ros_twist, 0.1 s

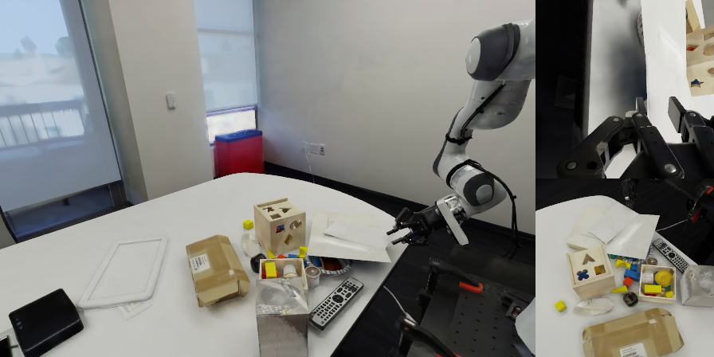R 359 -355 72, 68 55 -49, 60 -3 80, 30. Camera 155 518 612, 60 -71 -37, -77 -63 -4

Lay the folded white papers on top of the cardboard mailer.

twist: {linear: {x: 0.007, y: 0.010, z: -0.004}, angular: {x: 0.03, y: 0.01, z: 0.01}}
gripper: {position: 0.030}
